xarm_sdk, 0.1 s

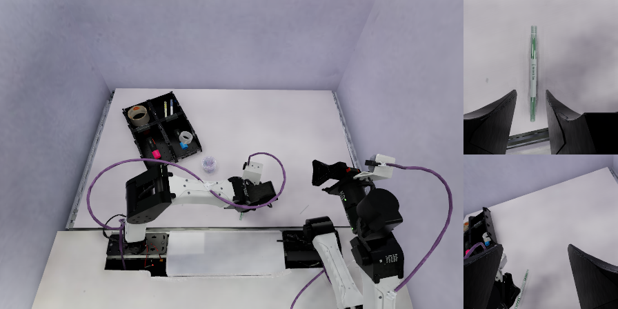R 136 -287 336, 100 4 -9, 1 -93 -38, 82. L 147 -74 58, 56 -15 -81, -26 -97 0, 36. Camera -183 2 942, 51 -3 -86, -2 -100 2
right.set_servo_cartesian([135.9, -286.5, 336.4, -103.4, -67.3, -75.1])
right.set_gripper_position(850)
left.set_servo_cartesian([147.2, -74.2, 58.0, -179.9, -35.6, -15.2])
left.set_gripper_position(372)

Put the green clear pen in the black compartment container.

right.set_servo_cartesian([135.9, -286.5, 336.4, -103.3, -67.3, -75.2])
left.set_servo_cartesian([146.6, -73.4, 57.2, -179.7, -35.6, -15.7])
left.set_gripper_position(369)
